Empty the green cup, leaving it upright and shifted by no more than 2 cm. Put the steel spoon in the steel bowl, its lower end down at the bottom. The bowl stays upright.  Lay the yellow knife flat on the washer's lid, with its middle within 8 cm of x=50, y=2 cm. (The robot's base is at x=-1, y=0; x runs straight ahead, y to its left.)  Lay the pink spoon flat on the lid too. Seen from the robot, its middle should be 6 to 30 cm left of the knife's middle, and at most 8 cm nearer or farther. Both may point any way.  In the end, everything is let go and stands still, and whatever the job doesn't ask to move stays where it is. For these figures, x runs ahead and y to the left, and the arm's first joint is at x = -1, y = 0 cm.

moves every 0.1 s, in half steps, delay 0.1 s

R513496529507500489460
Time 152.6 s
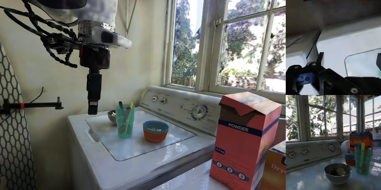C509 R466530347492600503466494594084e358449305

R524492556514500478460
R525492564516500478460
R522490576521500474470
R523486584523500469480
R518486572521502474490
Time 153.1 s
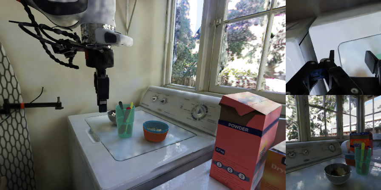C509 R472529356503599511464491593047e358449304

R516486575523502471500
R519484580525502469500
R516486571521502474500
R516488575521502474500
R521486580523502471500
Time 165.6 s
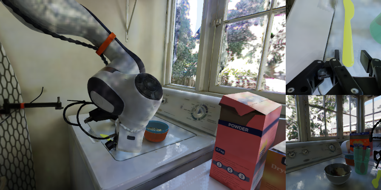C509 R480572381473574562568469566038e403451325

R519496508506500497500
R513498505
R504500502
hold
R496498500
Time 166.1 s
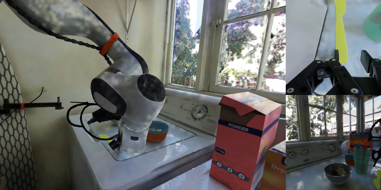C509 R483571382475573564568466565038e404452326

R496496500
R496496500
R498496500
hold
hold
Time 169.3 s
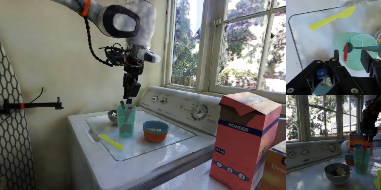C509 R485531395484597520462475589038e392448325

R519498528494484483500
R519500530494484483500
R519500524494486485500
R518500518495490489500
R518502514497492490500
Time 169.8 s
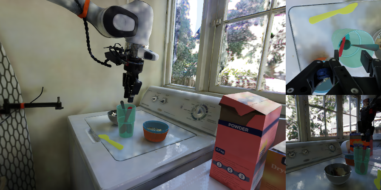C509 R486530398487598517454479586038e392448326

R515502512497494490500
R515502510497496492500
R515502510497496492500
R511502511497496492500
R507502507497498494500
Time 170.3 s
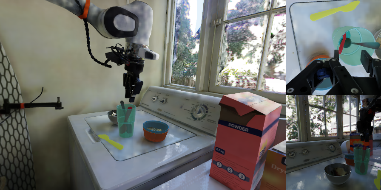C509 R488530399489598516452481586038e392448326

R502500504
hold
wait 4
R500512498
R500522498502500502500
R498528498
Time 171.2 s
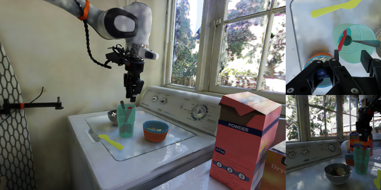C509 R488531400491599515450483585038e393449327

R498528496
R496526496
R494524497
R494524497504496502500
R494526497504496502500
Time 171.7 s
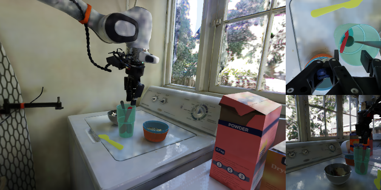C509 R489534400491599514451483585038e394449328

R494526497504496502500
R494522497504496502500
R494516499504496504500
R494510499504496504500
R494506499504496502500
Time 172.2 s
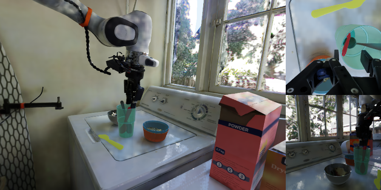C509 R489537400491599514450484585038e394449328

R494506499506498501500
R494504499506498501500
R492504499504498504500
R492502499
R494500499
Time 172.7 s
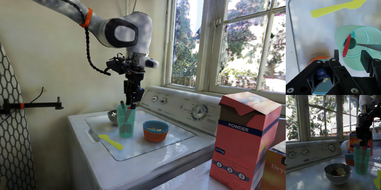C509 R489538400490598515449482584038e394449328

R496498498
R496498498
R496496498
R496496498
R496496498
hold
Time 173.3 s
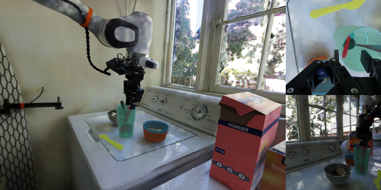C509 R488538399490598516449481584038e394449328

hold
hold
hold
hold
R498500500500500500461
R498500500500500500461
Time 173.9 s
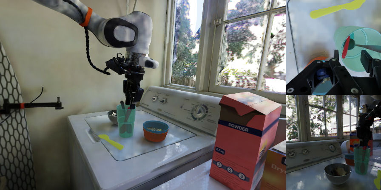C509 R488538399490598516449481584037e394449327

R500500500500500500464
R500500502500500500474
R500500502500500500484
R500500502500500500493
R500500502500500500493
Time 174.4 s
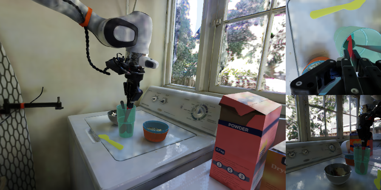C509 R488538399490598516449481584007e393449327

R500500502500500500493
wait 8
R503482494
R509462489
R512436485
R516418480
R520396480
R520384482
R521372486
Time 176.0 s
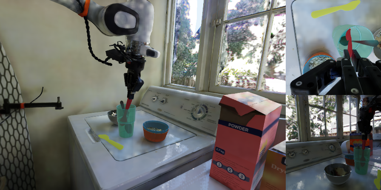C509 R488526398489598517449480583007e392448326

R523366487
R525364489
R527366489496504498493
R527408493494504499493
R528452497494504499493
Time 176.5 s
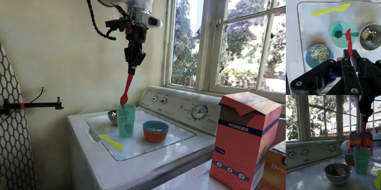C509 R488500396490598518447479582007e392448325

R528490499494506501493
R528508499494506501493
R526512497494506501493
R524506495494504501493
R519502494494504501493
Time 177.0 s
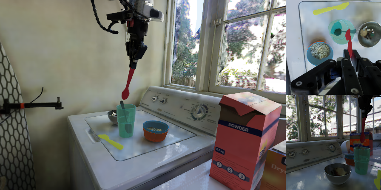C509 R490497397490598518448479583007e394449327

R513498494
R508498495
R502498498
hold
hold
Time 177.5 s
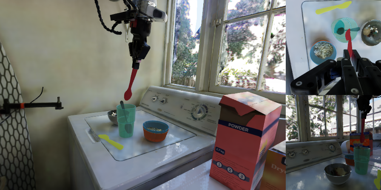C509 R492497396490598516449481584007e396450328

hold
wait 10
R477494478505514506493
R455488459509526513493
R457486458509524513493
R444498470514532517493
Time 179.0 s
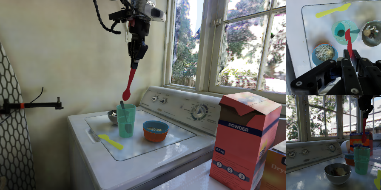C509 R489496393488598516457480588007e394449326

R436512489518538520493
R429536514519542524493
R431552534521544522493
R451546534518536516493
R450550542518536516493
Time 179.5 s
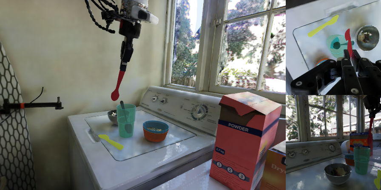C509 R479500392481595524479472594007e387447320

R447552546518540516493
R456540539517534512493
R452542541518536514493
R448544544520538516493
R458534537517534512493
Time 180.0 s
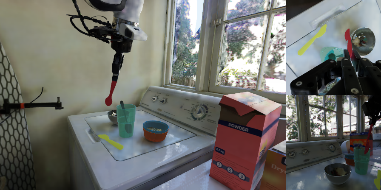C509 R470511400478591535504465594007e380446316

R454540539518536514493
R450542542518540516493
R460534537516534514493
R456538537516536514493
R454542541518542516493
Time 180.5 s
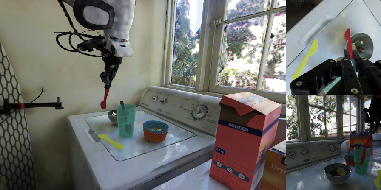C509 R462520405477587543523462589007e376446313

R462532536515536512493
R458538537516538514493
R456538539516542516493
R465530532515536512493
R459536533516538514493
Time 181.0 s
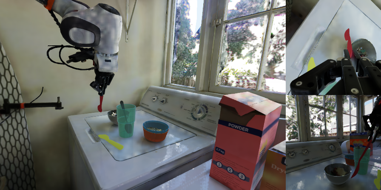C509 R452530413479582554547460579007e371446311

R458538537516542516493
R467530530514536515493
R463536532514538515493
R462538536516542516493
R469530530513538513493
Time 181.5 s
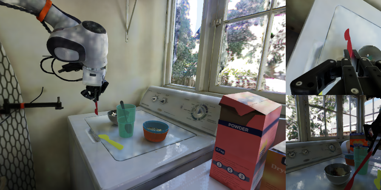C509 R445537419482577562563461567007e368447309

R471540525511534513493
R474548523511534513493
R493560513509528509493
R510574501507518505493
R537578488504512500493
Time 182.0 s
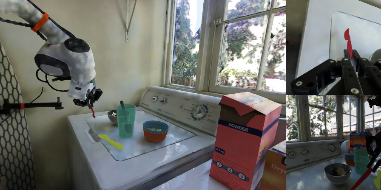C509 R437549424487572568577464552007e369447310

R556578482504508500493
R555558486502506498493
R555560488
R554556494
R554554498
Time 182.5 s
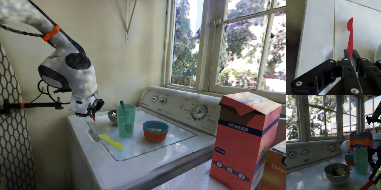C509 R441558421488571569578464551007e374446314

R550546498
R548544501
R547540503502506498493
R545536503502506498493
R542534501502506498493
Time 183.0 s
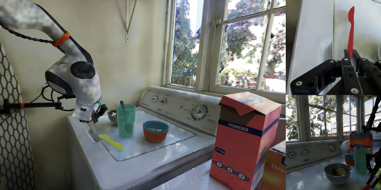C509 R445564420488571569578464551007e379446319

R540534502
R540532500
R540532500
R538530500
R534524500500504498517
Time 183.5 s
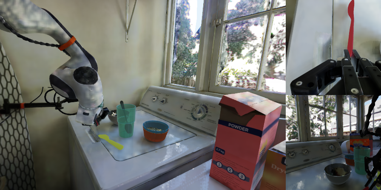C509 R447568421488571569578464551006e383447323

R532520498500504498517
R530514499502504498517
R530508501502506496508
R532502500504506496500
R532500502504506496500
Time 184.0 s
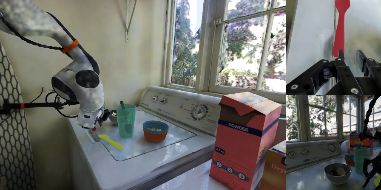C509 R447570420487572568578465552024e384447324

R528500501502506498500
R520502500
R510502501
hold
hold
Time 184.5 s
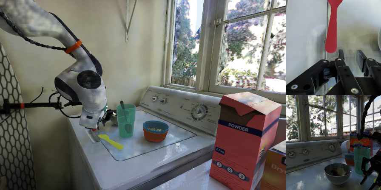C509 R451570420490571570579463549024e385447325

hold
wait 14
R495464492500498500500
R493430487500498498500
R492414485491488495500
R490408481485478492500
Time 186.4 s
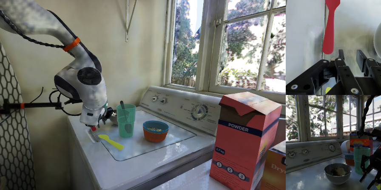C509 R452566421491572569578462550024e384447323

R488418481479470490500
R492428483475466489500
R498438486472462487500
R505444487468462487500
R513450487468462487500
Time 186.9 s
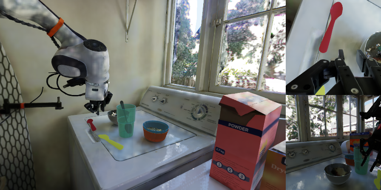C509 R450549419486582556559462571024e375446316

R521454486466462488500
R530458483466462488500
R538464482464462488500
R548470481464462488500
R556476482462462488500
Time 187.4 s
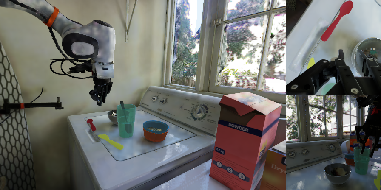C509 R453539418486591539538468587024e375446317

R563482483462462488500
R568484482462460488500
R572484482462460488500
R574484480462458488500
R576482480462458488500
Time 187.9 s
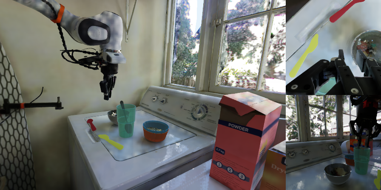C509 R461533417491598519513483598024e381446322

R576482478460458488500
R576480478460460486500
R576480478462460486500
R560488481471470491500
R542498483478482498500
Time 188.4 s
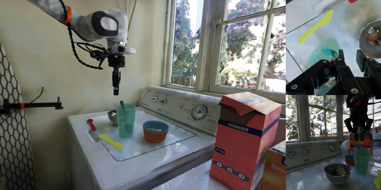C509 R471527415501600499488501599024e387448329

R528506483484490502500
R522510481486494504500
R518510480488496503500
R516510480488498503500
R516508484490498503500
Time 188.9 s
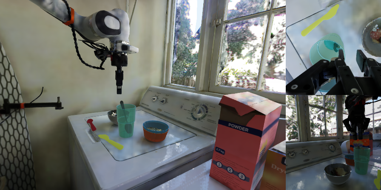C509 R474527414502600494483506598024e390449331

R513506491494498503500
R510504495
hold
hold
R496496500
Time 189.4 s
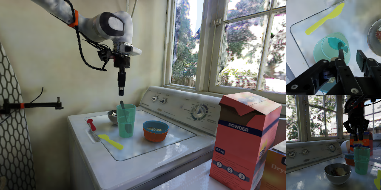C509 R476528413501600491482509598024e392449333

R496496500
R496498498
R496500498
R496500498
R496500498
R496500498
R496500496
R501526494
R505552489
R507564489
R511564493
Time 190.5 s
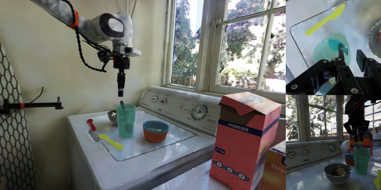C509 R476530412500600490482510598024e392449333

R512546499
R512528503
R513516505502498496476
R513510505502498496476
R511510507502500496479
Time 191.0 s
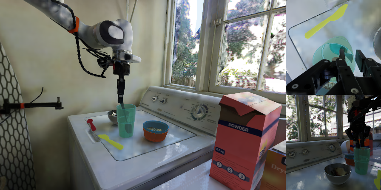C509 R476536411500599490482510598011e393450333

R509508505502500498489
R506508503
R504508502
R504508502
R504508502
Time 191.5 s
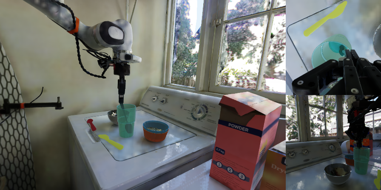C509 R477536412501600491482509598002e392449333

R502508502
R502508500
R502506500
R497488494
R493470487
R488448483
R484424480
R480390480
R476364481
R476344483
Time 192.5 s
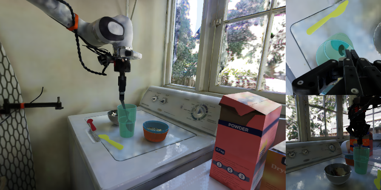C509 R478531410502600491483509598002e392449332

R476338487
R477338488
R477340492
R477380496
R480420498
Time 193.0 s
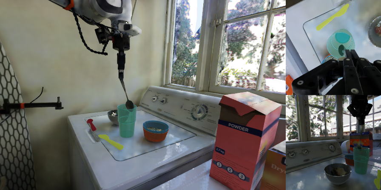C509 R476506408503600491483509598002e389448330

R482456500
R482474500499498506498
R484478500499498506498
R482476500498498504498
R484476500
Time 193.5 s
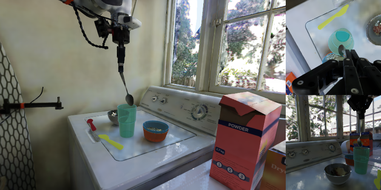C509 R476501408503600491483509598002e390448331

R486482500
R490492501
R494498501
R496504500
R496504500
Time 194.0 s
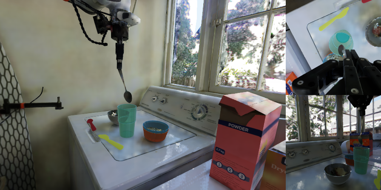C509 R474498408502600490482510598002e390449331

R498504500
hold
hold
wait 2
R478498517499490492498
R454494535500478484498
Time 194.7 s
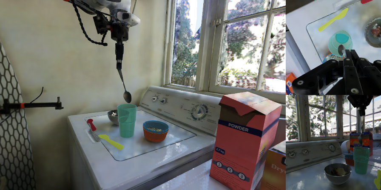C509 R474498409502600491481509598002e389448331

R444492542500474480498
R436494543499470472498
R436500539498466466498
R451504526499472470498
R454524521498468468498
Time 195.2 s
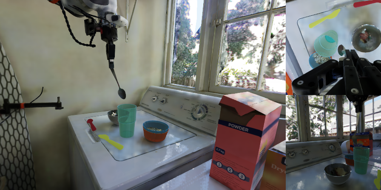C509 R463498419512599492467511594002e384447329

R460542521500466466498
R471542513501470470498
R471556509501470470498
R473562509500468468498
R477560507501470470498
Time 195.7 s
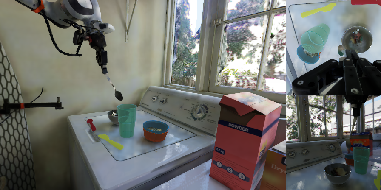C509 R454507426528596497451517585002e376446323

R471566509500468468498
R469564509500468468498
R471560509501468470498
R478538502501476476498
R482530502502480480498
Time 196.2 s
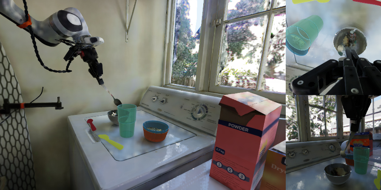C509 R449519430540591502440525576002e371446320

R486520502504482479498
R487518506504484481498
R487518506504486481498
R488514503504488483498
R488510503504490485498
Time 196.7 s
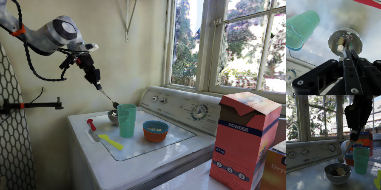C509 R447525431546588505435530570002e369446318

R488506503504490485498
R489504505504492485498
R489506505505492487498
R490502503505492489498
R494498503505494489498
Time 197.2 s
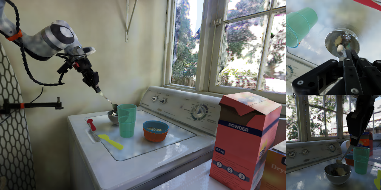C509 R445529432549587508433532567002e369446318

R496492500505496491498
R496490500505498491498
R496488500505498491498
R496488500505498491498
R496490498505498493498
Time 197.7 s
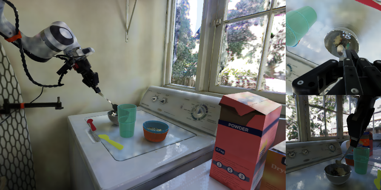C509 R445529432551586509433533566002e368446318

R496494498
R500496496
R502500498
hold
R504502502
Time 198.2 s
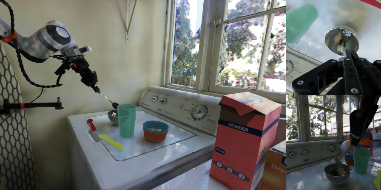C509 R444528432553584511433534566002e367447316

R502502504
R502502504
R500502504
R500502504
R500502504
R500502504
R507532505500498502498
R513560507500498504498
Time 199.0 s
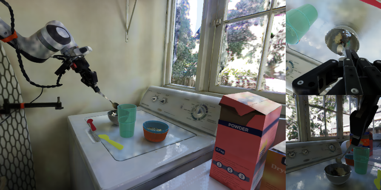C509 R444528432553584511433533566002e367447316

R515568506
R515578504498498504498
R514580502
R510566501
R508552499
